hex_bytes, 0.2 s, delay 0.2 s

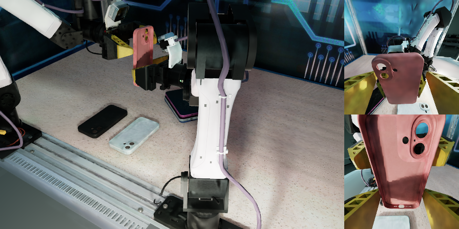R -69 375 753, -86 5 51, 51 10 85, 74. L -75 315 761, 84 2 -54, -53 -6 -84, 92. Camera 556, 0 57 82, 100 -1 0

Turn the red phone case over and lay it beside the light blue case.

7FF8217E57D7802803A4F8767D67FB8038208470B1
